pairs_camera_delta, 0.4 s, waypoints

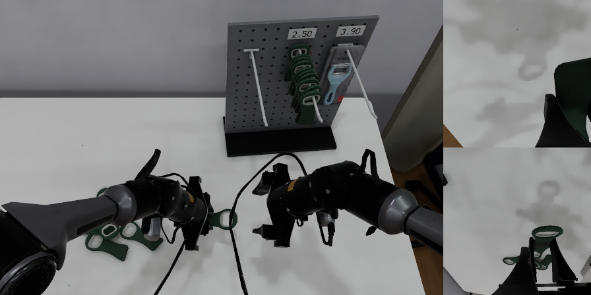R 75 121 692, -42 32 85, -4 93 -37, 68. L -33 153 778, 34 36 87, 2 -93 37, 30. Camera 844, 1 -54 -84

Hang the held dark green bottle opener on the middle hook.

R: position x=-63 y=+28 z=+74 rotation rx=+0.8 ry=-0.3 rz=-0.6 grip=-10 | L: position x=+0 y=+0 z=+0 rotation rx=-0.1 ry=+0.0 rz=+0.1 grip=-14
